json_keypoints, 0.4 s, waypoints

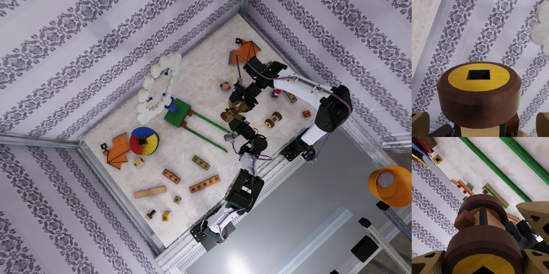R 346 -136 153, -1 87 -49, -62 -39 -68, 51. L 333 -105 135, 100 8 6, -9 46 88, 76. Camera 259 98 950, 9 -6 -99, -65 -76 -1
{"right": {"points": [346.9, -240.7, 212.1, 367.9, -122.4, 177.1, 323.8, -150.1, 128.9]}, "left": {"points": [213.8, -114.0, 127.8, 328.8, -82.6, 177.9, 337.6, -127.0, 93.0]}}

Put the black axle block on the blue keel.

{"right": {"points": [347.2, -240.6, 212.5, 355.7, -130.3, 163.7, 336.7, -142.2, 143.0]}, "left": {"points": [222.6, -114.7, 128.1, 338.3, -85.1, 177.9, 346.1, -132.4, 93.7]}}
